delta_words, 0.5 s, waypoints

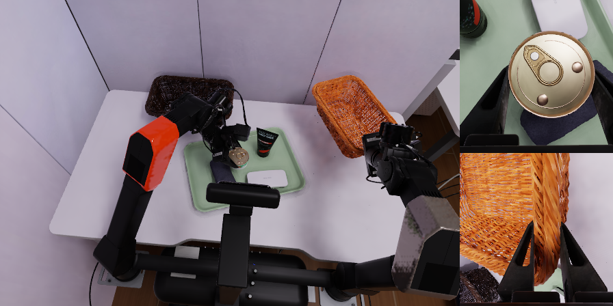R 421 688 442, 20 73 66, 24 61 -75, 20. L 41 758 454, 62 76 -18, -23 -3 -97, 65. Camera 855, 2 85 53, 100 -2 0

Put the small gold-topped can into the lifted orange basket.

R right 1 up 5 near 1 tipaway 2 close 20 L left 13 up 36 near 12 tipaway 2 tipright 1 close 40
